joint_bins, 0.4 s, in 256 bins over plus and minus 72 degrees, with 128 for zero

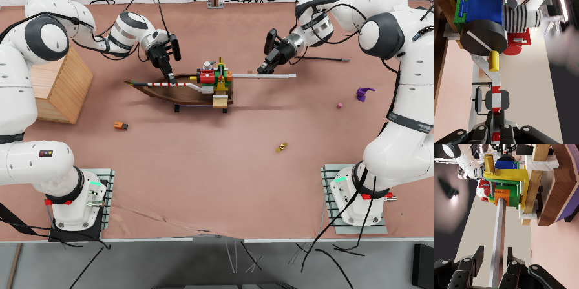R joints 5 51 8 -93 60 75 -55, 424 -173 164, -68 73 2, -3 0 -100, 34. L joints 5 60 -30 -84 -37 72 45, 377 165 178, -89 -46 2, 2 0 100, 12. Camera -225 8 1027, 37 -1 -93, -2 -100 0

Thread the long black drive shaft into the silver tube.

125 124 126 133 125 125 131 100 128 128 128 128 128 128 128 0
